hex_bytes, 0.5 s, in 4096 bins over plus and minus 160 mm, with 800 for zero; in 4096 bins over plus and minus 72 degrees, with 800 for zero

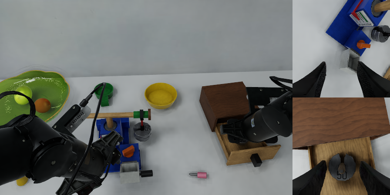R 229 512 357, 1 90 43, 100 1 -2, 55. L -94 448 235, 21 91 35, 67 -39 63, 49. Camera 540, -2 72 69, 100 3 0

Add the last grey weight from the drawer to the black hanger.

7F180180E8008008006F08008008008008008007FA
